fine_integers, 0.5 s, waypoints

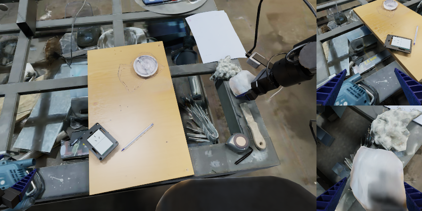R 510 -308 13, 25 40 -88, 70 -70 -12, 101. L 238 414 139, 74 -31 -60, -40 -92 -2, 103. Camera 134 45 668, 44 -2 -90, -5 -100 0
50963,-30824,1298,-25943,-10290,-5726,10097,23790,41387,13927,26085,-5512,13177,10340

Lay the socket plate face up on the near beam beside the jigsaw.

50415,-31798,3798,-25891,-10270,-5724,10340,24692,39341,13427,27277,-3384,11867,10340
